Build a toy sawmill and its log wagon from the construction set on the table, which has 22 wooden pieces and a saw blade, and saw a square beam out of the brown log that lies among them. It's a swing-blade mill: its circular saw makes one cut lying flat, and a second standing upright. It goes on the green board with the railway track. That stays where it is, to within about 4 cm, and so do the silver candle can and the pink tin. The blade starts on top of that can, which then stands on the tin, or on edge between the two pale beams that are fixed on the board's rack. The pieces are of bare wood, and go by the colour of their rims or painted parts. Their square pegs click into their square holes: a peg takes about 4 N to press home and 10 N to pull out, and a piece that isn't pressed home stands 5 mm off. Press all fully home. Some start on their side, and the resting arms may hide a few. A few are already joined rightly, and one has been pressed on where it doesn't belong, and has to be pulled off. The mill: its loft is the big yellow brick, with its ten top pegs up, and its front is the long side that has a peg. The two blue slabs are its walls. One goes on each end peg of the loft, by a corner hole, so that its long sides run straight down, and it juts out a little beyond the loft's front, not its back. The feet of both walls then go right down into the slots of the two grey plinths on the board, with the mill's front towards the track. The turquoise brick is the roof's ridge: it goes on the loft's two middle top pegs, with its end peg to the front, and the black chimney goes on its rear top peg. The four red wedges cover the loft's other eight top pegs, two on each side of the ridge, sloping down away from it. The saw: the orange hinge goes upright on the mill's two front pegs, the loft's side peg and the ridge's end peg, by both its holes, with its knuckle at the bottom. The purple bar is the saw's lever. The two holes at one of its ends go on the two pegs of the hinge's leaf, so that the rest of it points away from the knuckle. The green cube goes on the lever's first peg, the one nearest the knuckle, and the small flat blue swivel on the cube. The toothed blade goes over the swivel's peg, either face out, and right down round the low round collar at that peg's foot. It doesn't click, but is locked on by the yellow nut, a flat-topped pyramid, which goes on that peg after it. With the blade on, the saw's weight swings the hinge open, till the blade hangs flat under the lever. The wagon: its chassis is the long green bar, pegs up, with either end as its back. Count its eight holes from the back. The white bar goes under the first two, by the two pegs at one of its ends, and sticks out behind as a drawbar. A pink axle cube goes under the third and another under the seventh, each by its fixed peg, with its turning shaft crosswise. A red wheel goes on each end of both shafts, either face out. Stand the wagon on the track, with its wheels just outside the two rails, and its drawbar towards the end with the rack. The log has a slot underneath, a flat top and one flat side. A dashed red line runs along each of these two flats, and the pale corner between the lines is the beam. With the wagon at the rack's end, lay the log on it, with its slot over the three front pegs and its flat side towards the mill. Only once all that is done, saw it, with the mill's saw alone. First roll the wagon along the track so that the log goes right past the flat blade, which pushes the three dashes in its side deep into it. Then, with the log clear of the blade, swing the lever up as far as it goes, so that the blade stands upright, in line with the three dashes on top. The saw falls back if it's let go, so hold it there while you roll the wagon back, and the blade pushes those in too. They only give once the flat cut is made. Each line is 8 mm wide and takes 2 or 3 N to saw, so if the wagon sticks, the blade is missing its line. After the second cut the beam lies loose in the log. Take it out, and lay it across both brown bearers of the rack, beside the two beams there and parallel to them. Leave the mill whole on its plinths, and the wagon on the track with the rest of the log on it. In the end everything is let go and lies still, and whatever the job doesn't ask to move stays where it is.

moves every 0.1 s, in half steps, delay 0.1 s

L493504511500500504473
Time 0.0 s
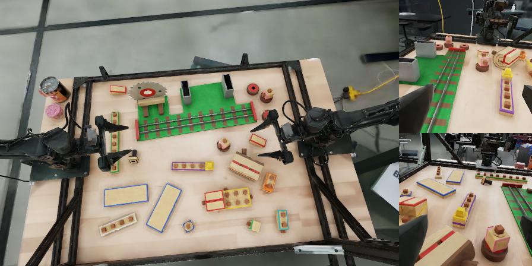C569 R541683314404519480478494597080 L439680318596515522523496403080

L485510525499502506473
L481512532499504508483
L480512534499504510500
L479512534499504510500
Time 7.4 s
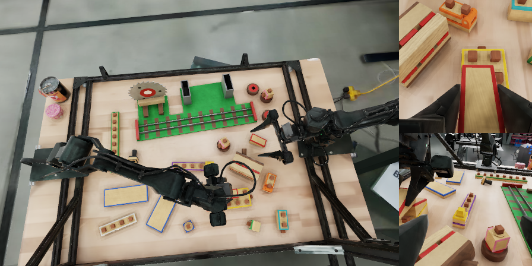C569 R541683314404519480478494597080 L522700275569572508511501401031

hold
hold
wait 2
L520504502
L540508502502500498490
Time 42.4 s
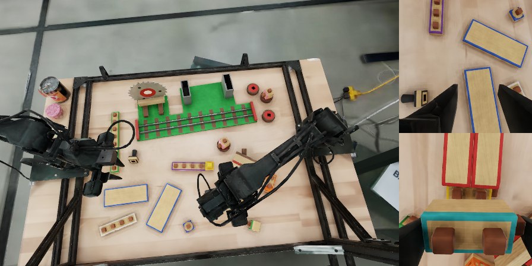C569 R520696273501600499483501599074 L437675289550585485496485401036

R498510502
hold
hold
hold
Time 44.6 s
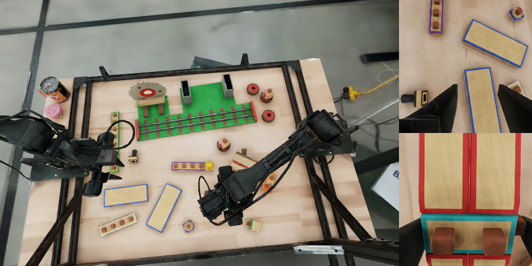C569 R520709273500600499487501599074 L437675289550585485496485401036

R504512504
R506514503
R506514503
R506512503
R506512505
R504512504
R506514505
R506514503
R506512503
R506512505
R506514505
R506512505
R506512505
R504512504
R502502502500500498490 L531518509502500496517
R498492498500500502490 L562536518505498490517
R496494498500500502514 L594558527507498487511
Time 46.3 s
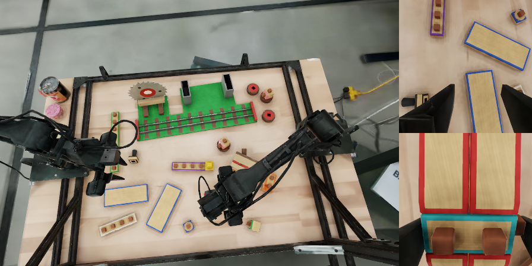C569 R520709273500600499487501599074 L441677290551585486496486401046

R498498500500500500506 L610568529510498483500
R500500500500500500505 L619572534510498483500
L619572534510498483500
R500478500 L617572534512498483500
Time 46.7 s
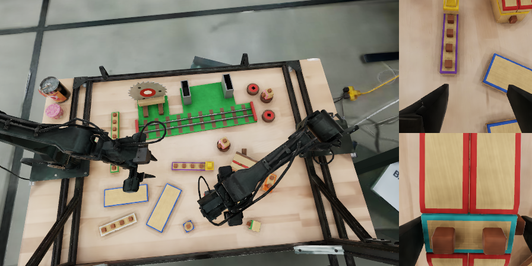C569 R520709273500600499487501599079 L462691296560579491496492400052

R500456502 L617572534512498483500
R500442500 L598558530510498485500
R502442500 L576544522507498489500
R500464500 L539522510503500494500
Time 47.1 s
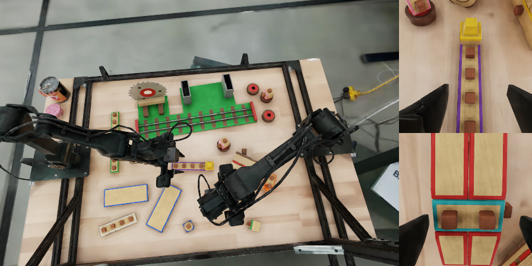C569 R520701273500600499487501599079 L483704302568573497497499400052

R500488500 L514506505
hold
hold
hold
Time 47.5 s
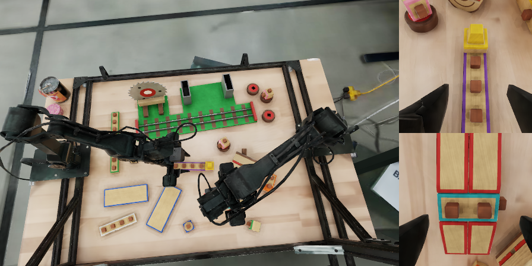C569 R520698273500600499487501599079 L487706303569572498497500400052

hold
R485474513499502506469 L524518498
R471446525497502510469 L544536498500500498500
R462410542496504518479 L552540499500500498492
R459394552496504524500 L546538499500500498492
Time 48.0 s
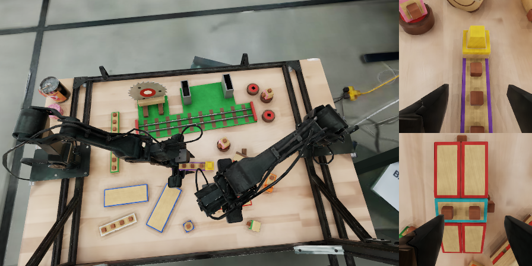C569 R516691276495600497488502599050 L492711302570572498497500400051

R464390563497506526500 L536532500500500498494
R473392570499506526500 L528524499
R473410588501508532500 L516512500500500500460
R470428603502510536500 L506504501500500500460
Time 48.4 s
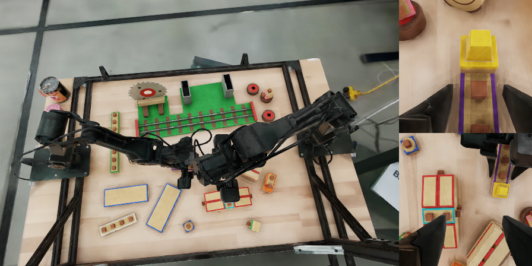C569 R509670289478597496492502600048 L498717302570571497497500400038

R473474608504512537500 L500500500500500500468
R477504604507512535500 L500500500500500500469
R489522585507510527500 L498474500500500500469
R497518568508510523500 L498448502
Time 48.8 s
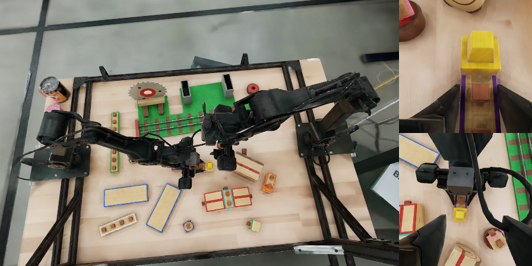C569 R504666309455589501499498600048 L498717302570571497497500400031

R503510534505506513500 L496414522502500478490
R501504512 L492396541504500458490
L486390555505500448490
L486390557505500446490
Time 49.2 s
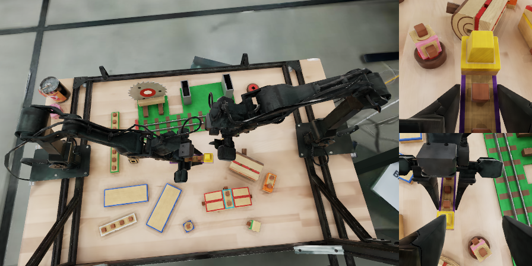C569 R504668316448585506503495600048 L498703306579561498497501400031

L487410547505500454490
L490430535504500464490
L494464518502502482490
L499488508
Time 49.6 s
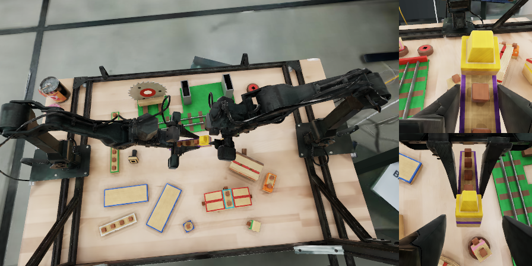C569 R504668316448585506503495600048 L496684316594534499498504400031

hold
hold
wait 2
R488518503
R476538504500500502500
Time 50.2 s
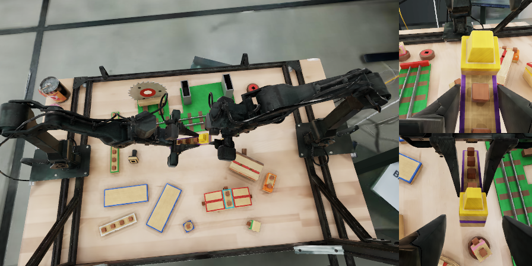C569 R504668316448585506503495600048 L496683317595531499497505400031

R471544505
R474542503
R478530502
R484524502
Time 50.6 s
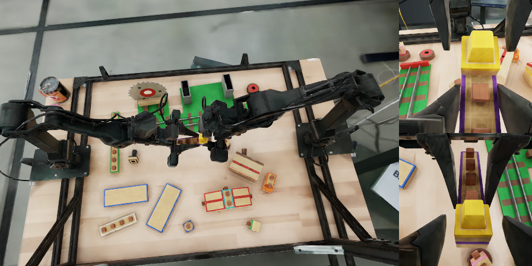C569 R499675317447585506503495600048 L496683317595531499497505400031

R492514501500500502460
R498506502500500502460
R500500500500500500464
R500500500500500500470
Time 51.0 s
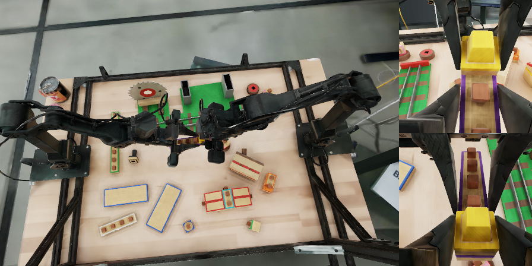C569 R497678317447584505503495600031 L496683317595531499497505400031

R500500500500500500470
R500500500500500500470
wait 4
R496494500 L498506498
R494490501500500502490 L498508498500500502490
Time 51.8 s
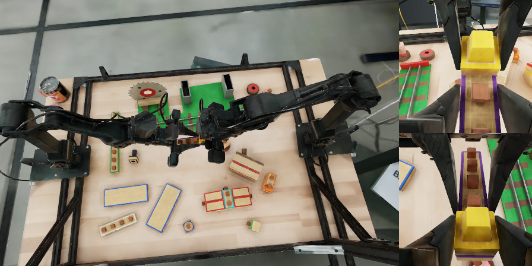C569 R497678317447585505503495600031 L496683317595531499497505400031

R492486501 L498508500500498504490
R492484499500500504490 L498510502
R490480499501500506490 L496514500499500506490
R490478501501500508490 L496516502
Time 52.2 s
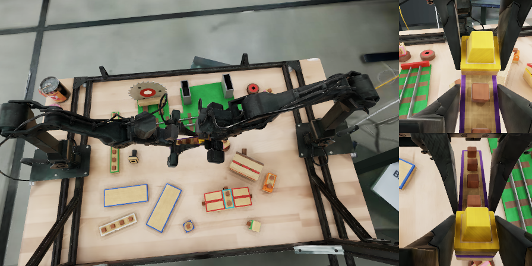C569 R497678317448585505502495600031 L496682317595531499498505400031

R488476499499500508490 L496520502499500506490
R486474499499500508490 L496520502499498506490
R494488499 L498510500
R498496502 L500502500
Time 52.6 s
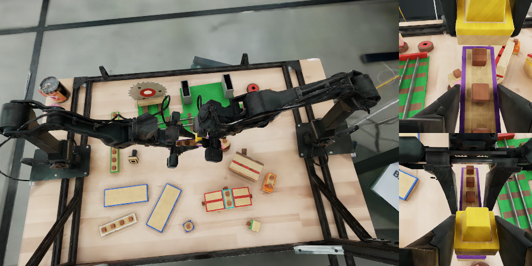C569 R495673317443582505503496600031 L495686316594535499497504400031

R496494502500500502490 L498506502500500502490
R496492500 L498506502
R496492500 L498508500
R496492500500500502490 L498506500500500502490
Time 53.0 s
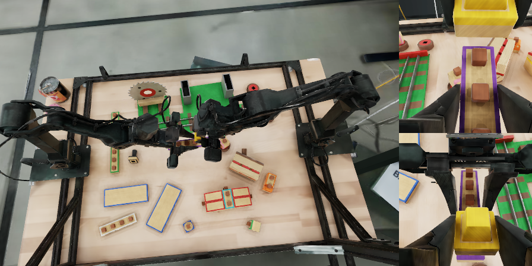C569 R494672317442581505503496600031 L495687316593536499498504400031

R496492500 L500504500
R498496500 L500504500
hold
hold
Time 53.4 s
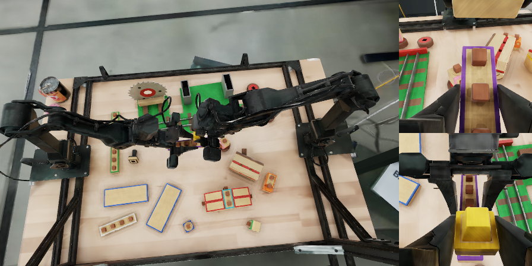C569 R493670317441581505503496600031 L495688316593537499498504400031

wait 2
L504484500500500496490
L506470501501500492490
L502466518497492492490
L496474536493484493490
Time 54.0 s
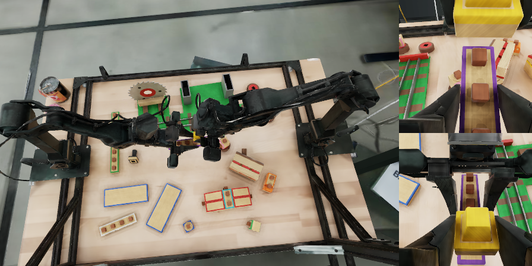C569 R493670317441581505503496600031 L496685317594534500498504400031

L476482580482464498490
L459488612472448499490
L434476614472440497490
L422460597480442496490
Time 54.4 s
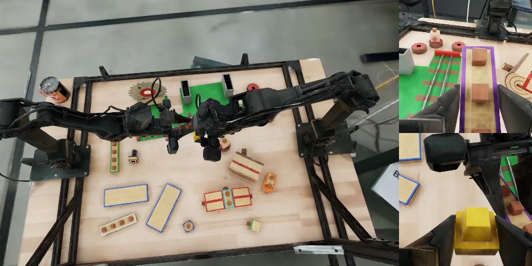C569 R493670317442581505503496600031 L490681333592533521525492404031

L439434506506478501490
L463422430527512507490
L469422384541534510490
L464428382543538508490
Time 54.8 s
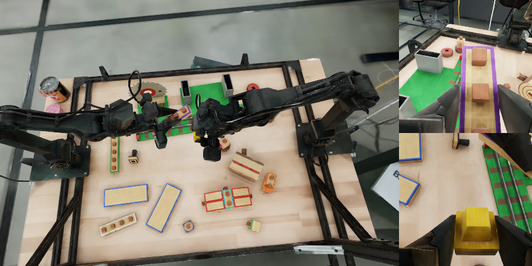C569 R493670317442581505503496600031 L480668331589532531533499406031

R485530490499500510490 L448426392542538502490
R470562481498502518490 L436424401540538498490
R460590474498502524490 L426406440525526486490
R454596473497502528490 L424392472512516477490
